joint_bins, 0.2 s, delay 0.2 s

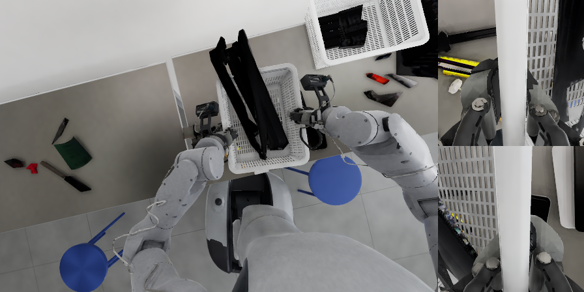R joints -47 -53 41 -111 -25 50 67, 413 -66 154, 33 37 -87, 12 -93 -36, 7. L joints 83 -58 -71 -129 44 47 -72, 358 149 155, 43 -31 -85, 12 -91 39, 9. Camera 295 163 768, 1 4 -100, -1 -100 -4

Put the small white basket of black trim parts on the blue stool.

128 128 128 128 128 128 128 0 128 128 128 127 128 128 129 92
